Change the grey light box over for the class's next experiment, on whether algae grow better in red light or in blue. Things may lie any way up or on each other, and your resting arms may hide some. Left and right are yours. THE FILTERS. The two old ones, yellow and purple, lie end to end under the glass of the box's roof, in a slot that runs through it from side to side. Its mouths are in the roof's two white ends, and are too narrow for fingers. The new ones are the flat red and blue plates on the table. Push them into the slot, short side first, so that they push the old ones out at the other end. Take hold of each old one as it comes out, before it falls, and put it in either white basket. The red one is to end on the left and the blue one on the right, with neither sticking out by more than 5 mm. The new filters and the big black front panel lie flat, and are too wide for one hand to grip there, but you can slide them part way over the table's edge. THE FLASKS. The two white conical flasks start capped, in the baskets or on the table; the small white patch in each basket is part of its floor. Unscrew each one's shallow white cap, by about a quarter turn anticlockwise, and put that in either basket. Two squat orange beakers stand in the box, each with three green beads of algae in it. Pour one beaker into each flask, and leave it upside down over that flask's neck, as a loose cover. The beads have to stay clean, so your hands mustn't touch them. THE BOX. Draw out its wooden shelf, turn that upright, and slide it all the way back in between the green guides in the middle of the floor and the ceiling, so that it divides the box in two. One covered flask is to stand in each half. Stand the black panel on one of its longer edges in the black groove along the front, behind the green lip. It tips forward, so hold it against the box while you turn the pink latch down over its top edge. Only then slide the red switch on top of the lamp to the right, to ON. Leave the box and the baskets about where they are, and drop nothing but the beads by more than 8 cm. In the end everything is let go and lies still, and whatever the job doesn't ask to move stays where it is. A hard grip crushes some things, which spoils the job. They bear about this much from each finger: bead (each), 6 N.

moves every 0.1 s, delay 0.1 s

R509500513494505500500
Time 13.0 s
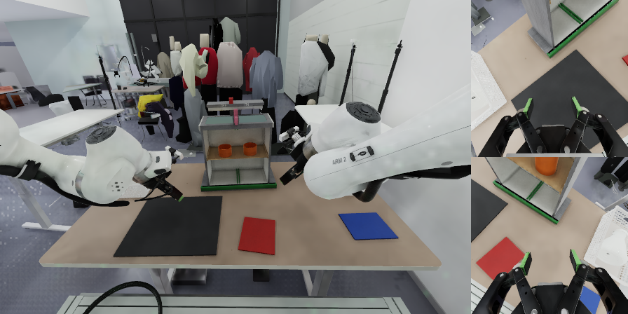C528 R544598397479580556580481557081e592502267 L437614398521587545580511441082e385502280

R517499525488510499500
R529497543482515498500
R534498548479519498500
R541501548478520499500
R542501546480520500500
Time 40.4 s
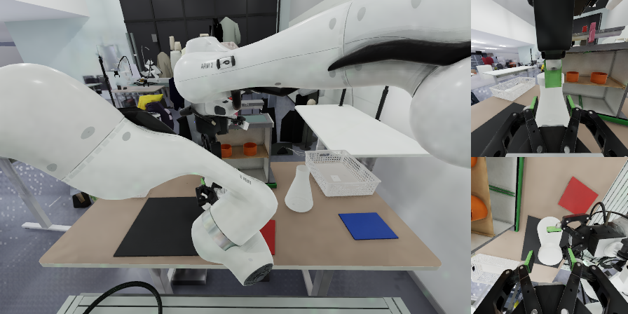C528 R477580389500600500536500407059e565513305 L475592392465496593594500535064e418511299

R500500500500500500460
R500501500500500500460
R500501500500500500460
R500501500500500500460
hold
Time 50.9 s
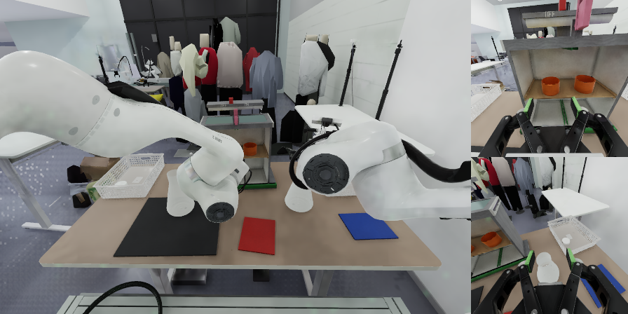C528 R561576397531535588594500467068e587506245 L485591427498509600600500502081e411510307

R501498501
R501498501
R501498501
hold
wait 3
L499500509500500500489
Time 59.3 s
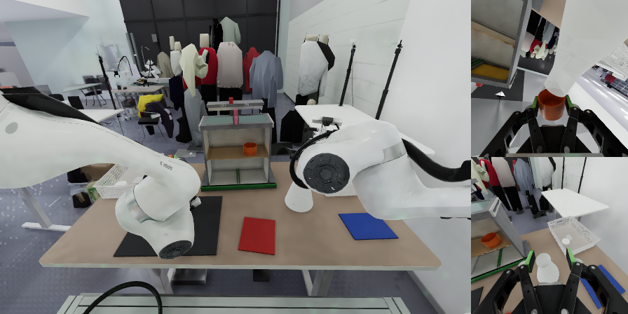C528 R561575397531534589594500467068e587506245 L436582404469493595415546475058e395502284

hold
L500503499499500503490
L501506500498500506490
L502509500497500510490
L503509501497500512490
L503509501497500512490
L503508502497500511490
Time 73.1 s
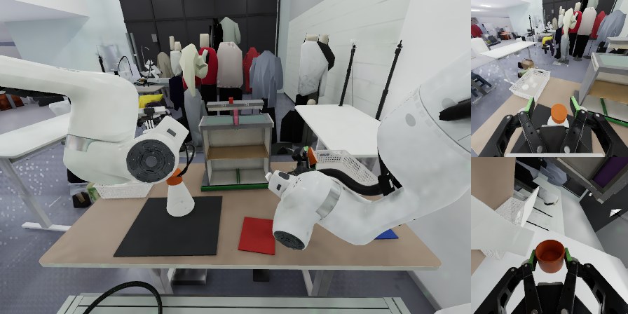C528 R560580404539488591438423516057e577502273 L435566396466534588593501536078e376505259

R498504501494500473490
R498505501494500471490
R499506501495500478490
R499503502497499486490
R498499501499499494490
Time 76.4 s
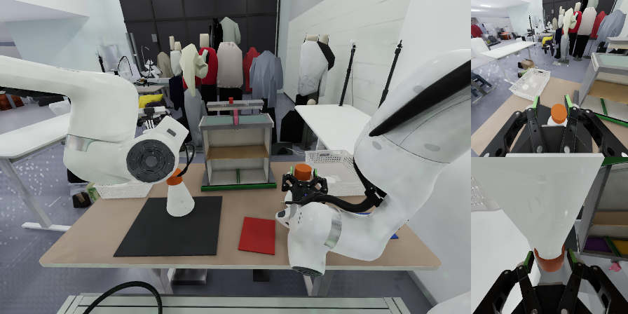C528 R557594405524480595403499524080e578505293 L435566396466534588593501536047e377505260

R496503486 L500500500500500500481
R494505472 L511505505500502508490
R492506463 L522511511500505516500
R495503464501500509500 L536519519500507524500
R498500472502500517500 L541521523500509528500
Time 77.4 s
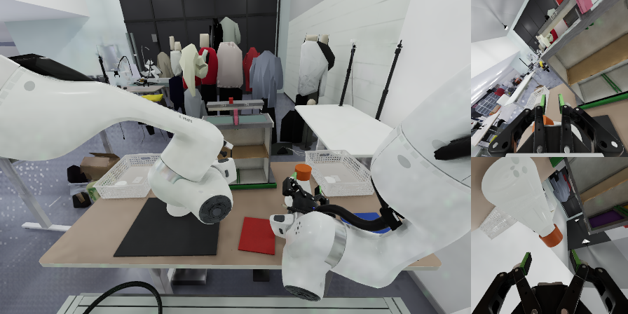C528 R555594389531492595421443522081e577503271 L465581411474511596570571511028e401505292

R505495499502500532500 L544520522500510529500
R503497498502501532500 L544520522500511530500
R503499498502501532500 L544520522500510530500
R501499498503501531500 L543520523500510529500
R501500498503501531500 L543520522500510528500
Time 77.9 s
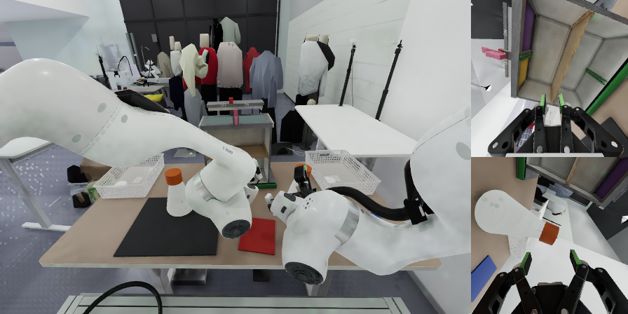C528 R556592389533507594469407518081e581503258 L488593421490501600521598501028e414513310

R500501498503501532500 L530514516500507520500
R499500498503500532500 L520509511500504512500
R500500498502499532500 L510502504500502505500
R500500499502498532500 L504502501
R502498501501497532500
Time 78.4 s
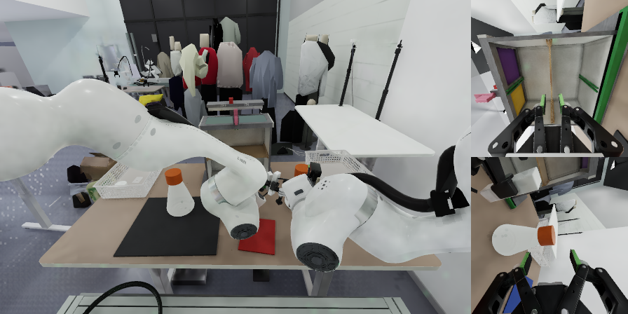C528 R556593389525520595529405512081e586505250 L497597426498500600500600500028e420519317

R502497502500495531500
R505497503498494531500
R506497503497493531500
R505501501497496532500
R503503500497499532500
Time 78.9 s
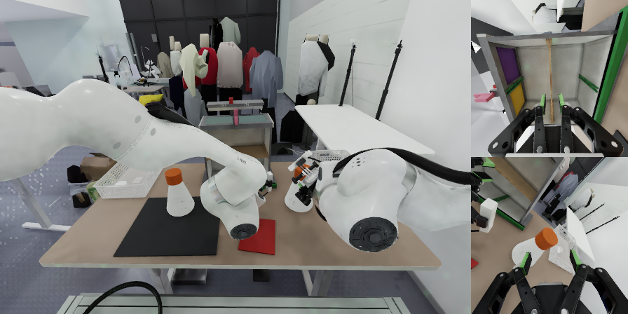C528 R558592390502531595577439518081e595506247 L497597426498500600500600500028e420519317

R499511496500503531500
R498516494502506530500
R495522492505508528500
R494521492506509527500
R495517493505507519500e500496516
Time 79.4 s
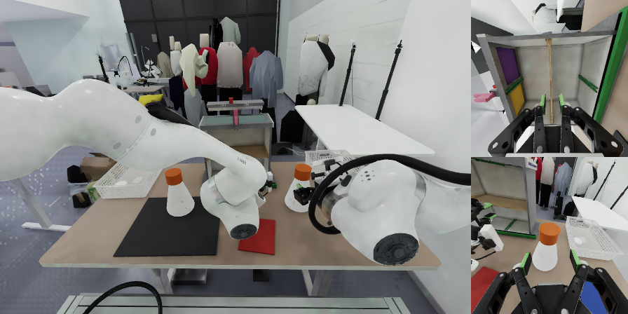C528 R557600387497525597599489506081e603505252 L497597426498500600500600500028e420519317

R497512495503505512500
R499503499501502506500
hold
hold
hold
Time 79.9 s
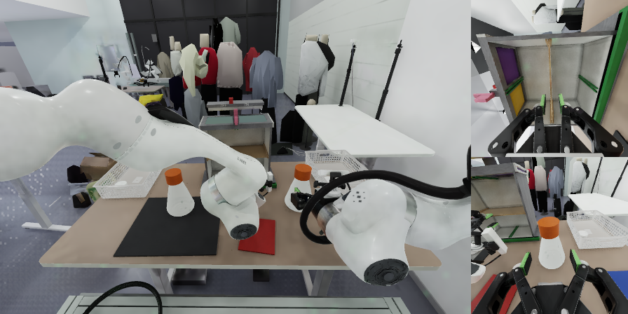C528 R556603386498522597600499502081e603504257 L497597426498500600500600500028e420519317

hold
hold
hold
hold
hold
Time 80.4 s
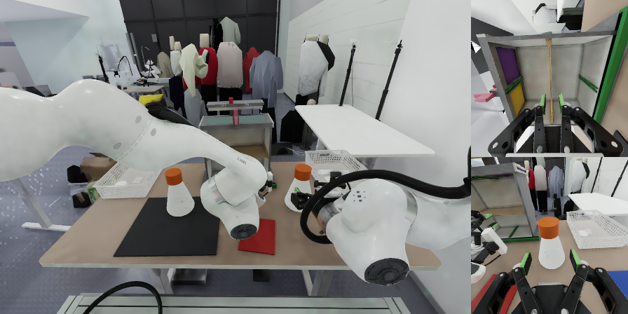C528 R556602386498523597600500502081e603504257 L497597426498500600500600500028e420519318

hold
L500499507
L500499514
L500500522
L500500525
L500500523
L500500520
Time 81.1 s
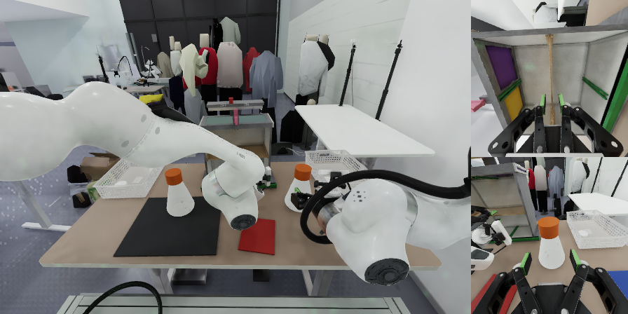C528 R556602386498523597600500502081e603504256 L497597436498500600500600500028e420521321

L501501513
L501500509
L501500504
hold
hold
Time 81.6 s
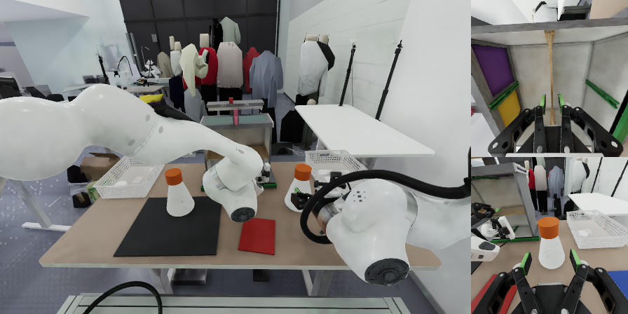C528 R556602386498523597600500502081e603504256 L497597440498500600500600500028e421523323

hold
L500500500499501501472
L500500500499501501472
L499499500500500500476
L499500499500500500485
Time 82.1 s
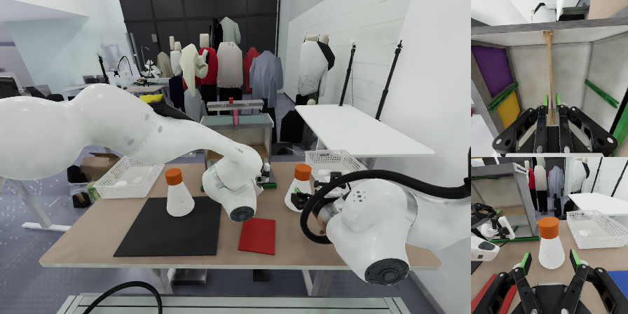C528 R556602386498523597600500502081e603504256 L497597440499500600500600500007e420523323

L500501499500500500494
L500501499500500500495
L500500499500500500495
L500500499500500500495
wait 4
L500500497
L500500494
L500500489
L500500487
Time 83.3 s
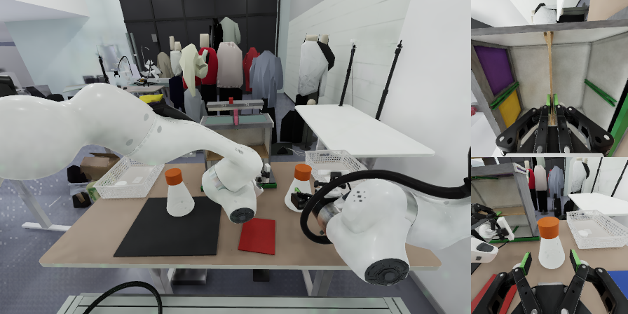C528 R556602386498523597600500502081e603504256 L497597438499500600500600500005e420522322

L499500486
L499500486
L499500486
L500500487
L500500486
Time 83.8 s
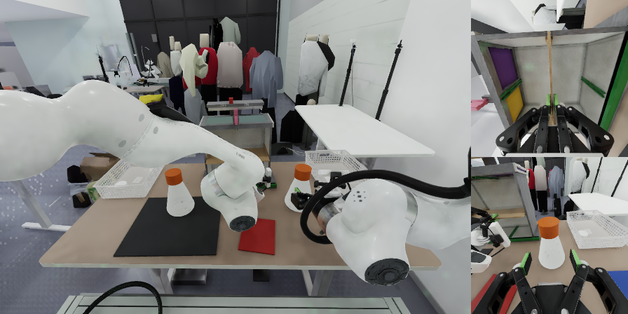C528 R556602386498523597600500502081e603504256 L497597431499500600500600500005e420519318

L500499484
L500499479
L500499476
L500499475
L500499475
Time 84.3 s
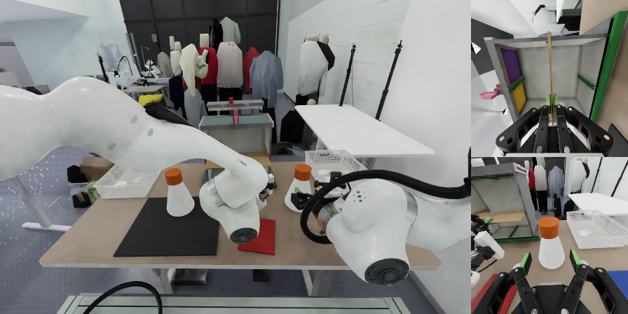C528 R556602386498523597600500502081e603504256 L498597420499500600499600500005e419517314

L499499475
L499498475
L500498474500499497495
L500497473500499494495
L500497474501499482495
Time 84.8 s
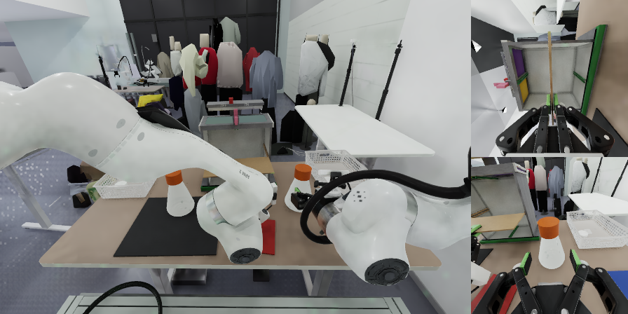C528 R556602386498523597600500502081e603504256 L498597406498501600504600499005e419514308

L499496476501499471495
L499497487500499467495
L499498496500499465495
L499499501499498465495
L500500500499499465495
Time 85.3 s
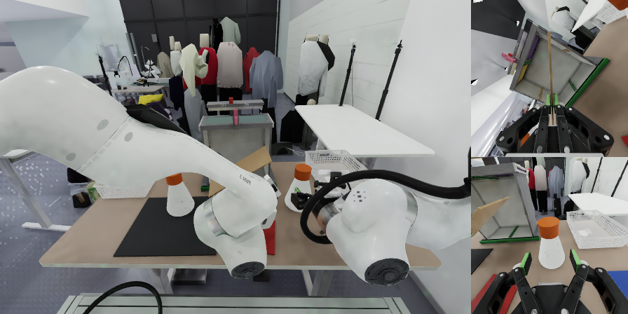C528 R556602386498523597600500502081e603504256 L498596399497502600562578500005e417512304

L501497499499499465495
L500498499499499465495
L499499499499499465495
L500499499500499465495
L499499503498498470495
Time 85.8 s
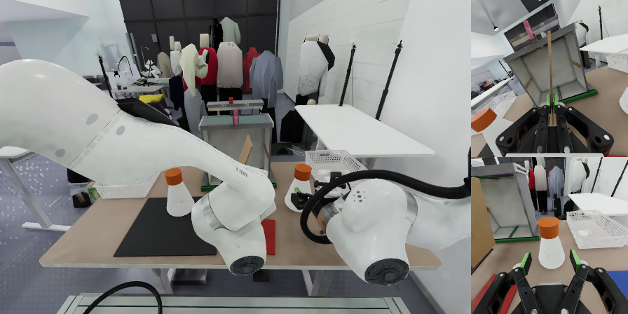C528 R556602386498523597600500502081e603504256 L498595398497506600599517501005e415510303

L500499507496498475495
L501498509496499486495
L501498508497500497495
L501500504
L501499502
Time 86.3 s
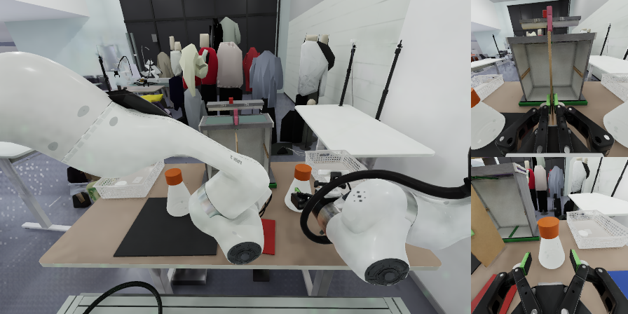C528 R556602386498523597600500502081e603504256 L498595401497512599600500503005e413510303

hold
hold
L500500503500501500495
L500500505501502500495
L500499508
L500499509501502500495
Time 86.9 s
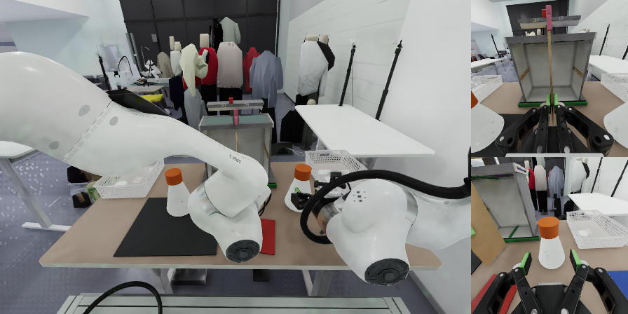C528 R556602386498523597600500502081e603504256 L497595403499511599600500501005e413510303

L502498510
L501498511
L502497510
L502496509
L502497509502500500495
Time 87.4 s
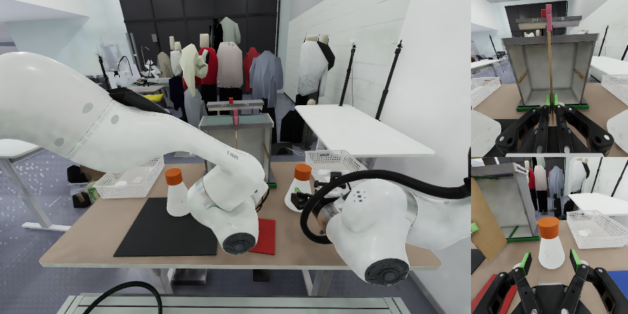C528 R556602386498523597600500502081e603504256 L497594407500510599600500500005e413510305

L501499509503500500495
L501501508505500500495
L501502507505500500495
L501502508506500500495
L501501508506500500495
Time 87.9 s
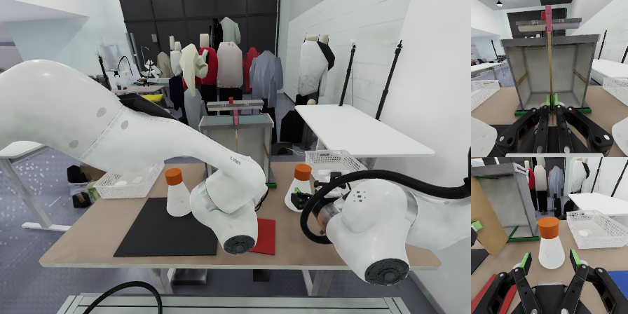C528 R556602386498523597600500502081e603504256 L497595411500503600600501500005e415512308

L501501509505500500495
L501500510504500500495
L501500511
L501501511
L501501509
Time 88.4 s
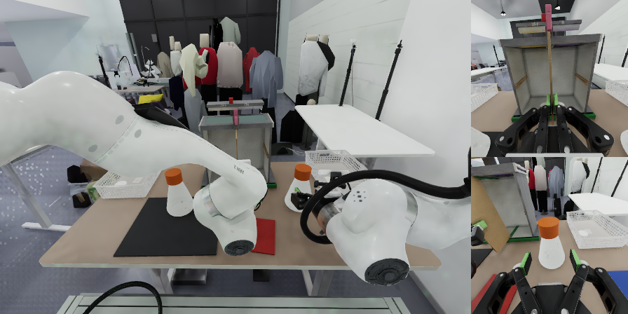C528 R556602386498523597600500502081e603504256 L497596414500498600600501500005e417514311

L501502509
L501501508
L501501506
L501501503
L501501502
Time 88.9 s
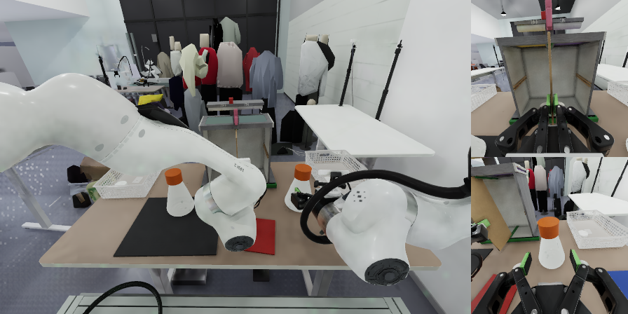C528 R556602386498523597600500502081e603504256 L497596417500498600600501500005e418515312

L501501502
L501501502
L501501501
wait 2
L501501505
L501501510
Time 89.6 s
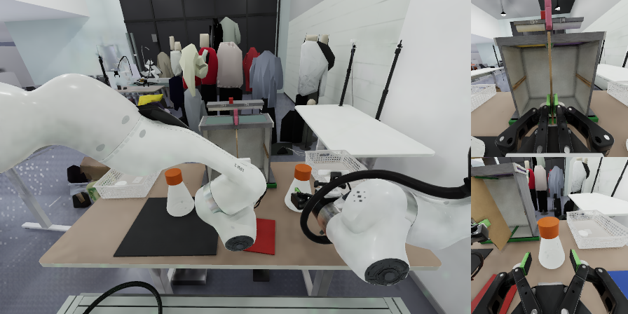C528 R556602386498523597600500502081e603504256 L497596418500498600600500500005e418516314

L500501520501500500495
L500500526
L500500530
L500501531
L500501531
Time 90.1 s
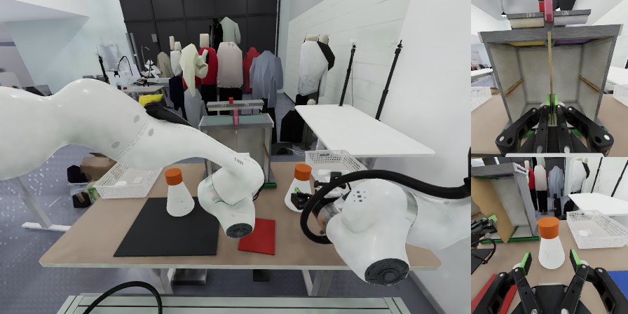C528 R556602386498523597600500502081e603504256 L497596431500497600600500500005e419519318

L500502530
L500501522
L500501514
L500501506
L500501504
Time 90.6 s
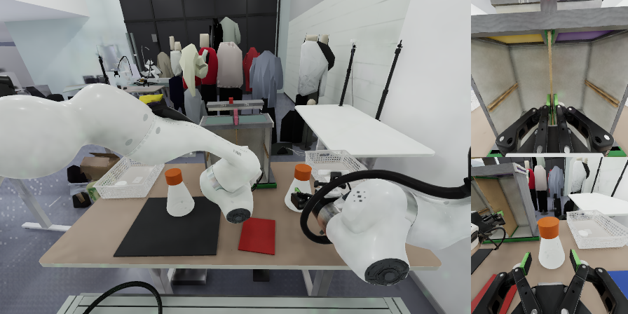C528 R556602386498523597600500502081e603504257 L497597441500497600600500500005e420522323

L500501503
L500501503
L500501503
L500501503
L500501503
L500501503
L500501503
L500501503
R500502509 L500501503500499500540
R499504518 L500501503500499500540
R498509530 L500500494500499500540
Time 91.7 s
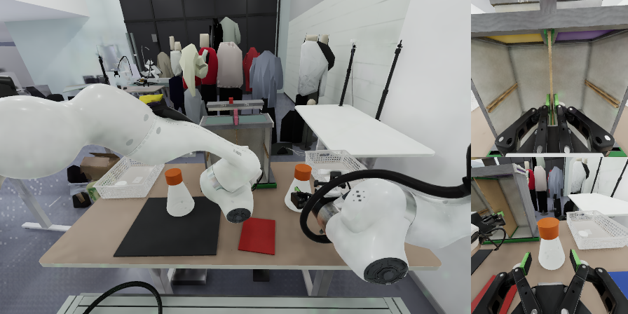C528 R556603389499522598600500502081e601503260 L497597442499497600600500501016e420522322

R498510536 L500498482500500501540
R499508533e488497540 L500497463500500500540
R499507528e493499532 L499498452501499500540
R499504517 L487499447499498500540
R500504511 L475500448496497500532
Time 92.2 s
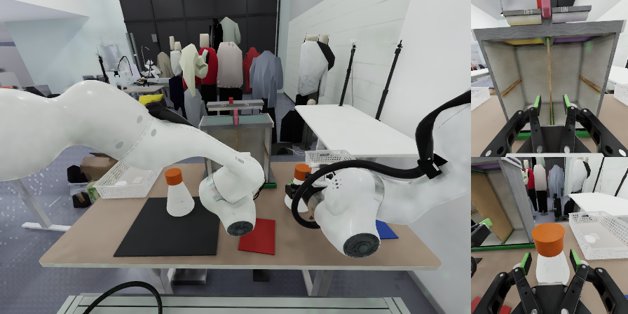C528 R556606403499522597600500502081e595501275 L497598423499498600600501501058e417517315

R500502505 L456499457492495499523
R501501502 L449499462491493498515
L445501464492492498506
L447502462493492499500
Re507501504 L448504461493492499500
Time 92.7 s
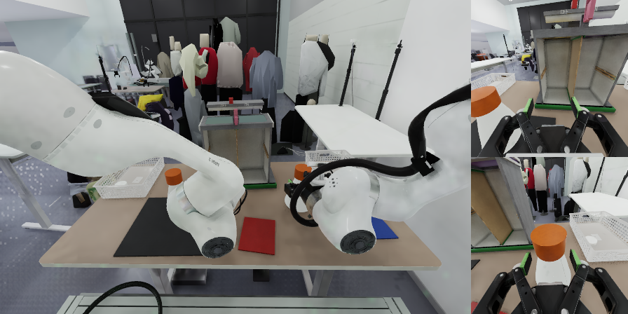C528 R556607404498522597600500502081e594501278 L472599403487512598599499513082e406506297

Re508501504 L448505462493492499500
L448506465494492499500
L448506468495492500500
L462503477497494500500
L475501485498497500500
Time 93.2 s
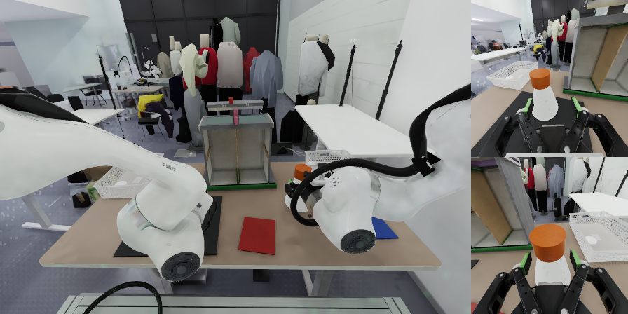C528 R556607405498523597600500502081e596501279 L446602387474522594596500526082e394502279

L490501494
L495501498
hold
hold
hold
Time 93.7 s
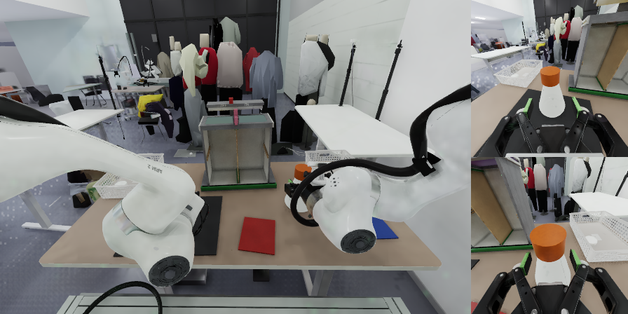C528 R556607404498523597600500502081e596502279 L444602386474523594596500527082e391502276

R500500500500500500460
R500500500500500500460
R500500500500500500460
R500500500500500500460
R500500500500500500460
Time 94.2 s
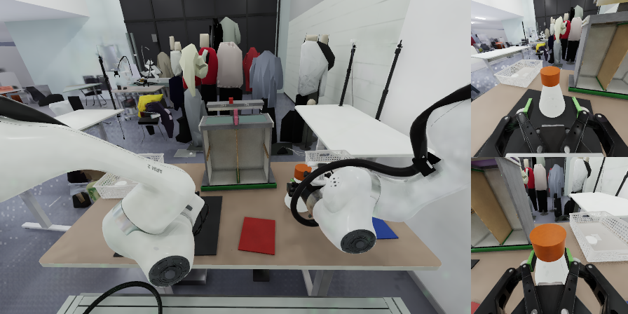C528 R556607404498523597600500502061e596502279 L444602386474523594596500527082e391502276

R500500500500500500460
R500500500500500500460
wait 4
R500491500
R500483500
R487477504
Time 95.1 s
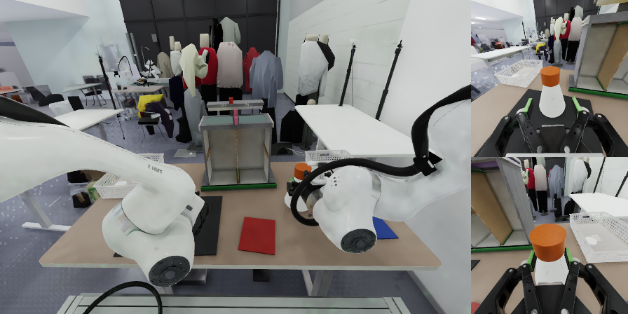C528 R555604404498522598600500502061e596502278 L444602386474523594596500527082e391502276

R474477508
R456488512
R451499514
R449505516
R448501517
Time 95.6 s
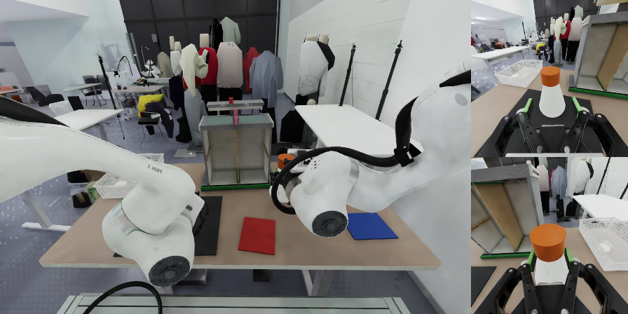C528 R535598410498522597600500502061e590502282 L444602386474523594596500527082e391502276

R451500515
R453501515
R465502511
R477501508
R493500503
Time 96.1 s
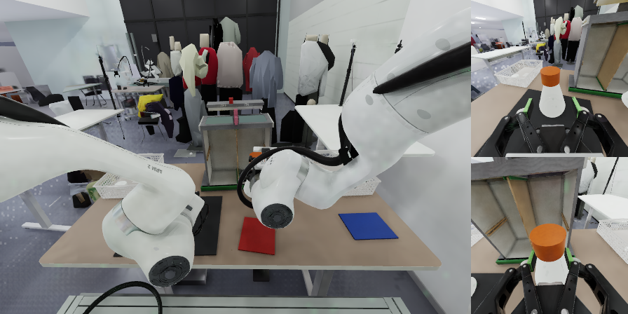C528 R515598416498522597600499502061e577504291 L444602386474523594596500527082e391502276

R498500501
hold
hold
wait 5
R499501511
R499502521501501500490
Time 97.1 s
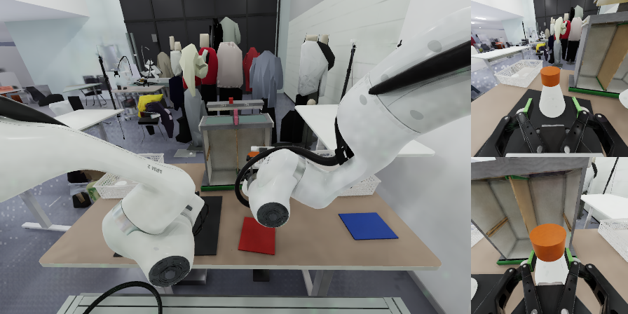C528 R514598417499523597600500502061e575506293 L444602386474523594596500527082e391502276

R499503535
R498503541
R498500544
R498500544
R498504530
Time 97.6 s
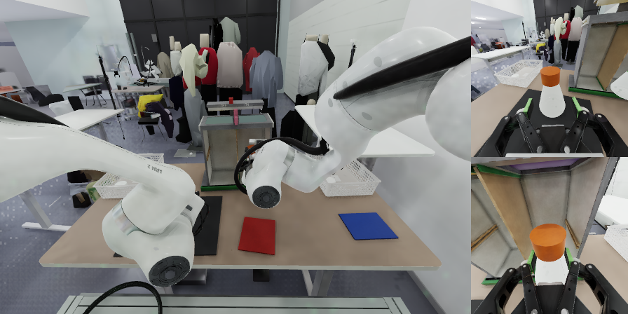C528 R514600439500522598600499501061e568510303 L444602386474523594596500527082e391502276

R498508518
R499506506
R499502503
hold
hold
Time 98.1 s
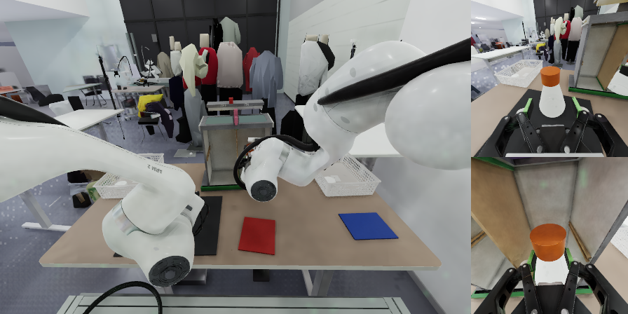C528 R514601442499522598600499501061e565513307 L444602386474523594596500527082e391502276

hold
hold
hold
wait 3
R501502500500500500515 L497502509
R501502500500500500515 L495504517
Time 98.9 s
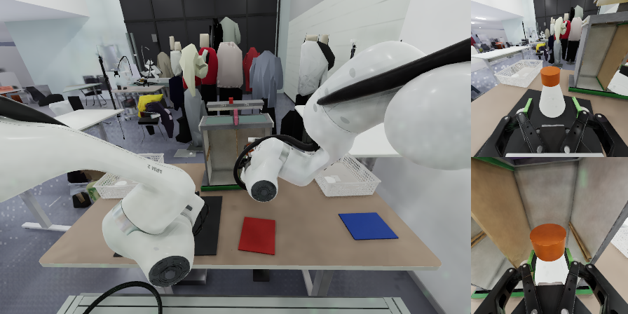C528 R514601442499522598600499501061e565513307 L444602386473523594596500527082e392502277

R500502499500500500515 L492508529
R500500499500500500509 L493510534
R500496491 L494508532
R501498483 L496506526
R501506472 L498504516
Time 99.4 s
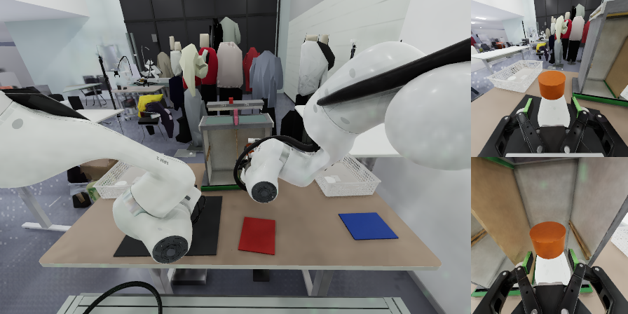C528 R514602439499522598600500501075e565513306 L439605400473523594596500528082e395502285

R501513467 L499504510
R502530475 L501502505
R502540486 L501501503
R500538503
R498528512e491515523
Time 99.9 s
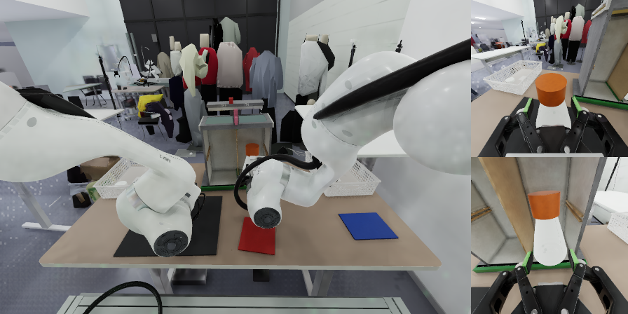C528 R514618430499522598600499501075e564513306 L439606403473523594596500527082e396502287

R498509519e501510519
R501502521
R498498520
R496501519
R499502515
